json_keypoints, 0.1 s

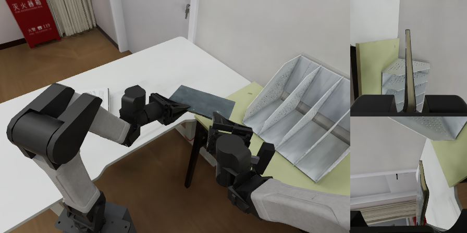R 317 -5 220, 98 9 -17, -17 2 -99, 50. L 382 88 183, 81 -55 -20, 21 -4 98, 7. Camera -119 -4 716, 64 17 -75, 27 -96 2
{"right": {"points": [199.3, -16.5, 240.1, 323.0, -6.1, 254.7, 311.2, -4.5, 185.6]}, "left": {"points": [284.1, 153.5, 207.3, 384.5, 87.1, 196.6, 378.6, 88.3, 169.9]}}

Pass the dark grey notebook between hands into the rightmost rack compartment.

{"right": {"points": [199.1, -16.5, 239.9, 322.8, -6.3, 254.5, 311.0, -4.5, 185.4]}, "left": {"points": [282.7, 153.7, 213.5, 381.4, 85.5, 203.1, 377.8, 86.1, 183.5]}}
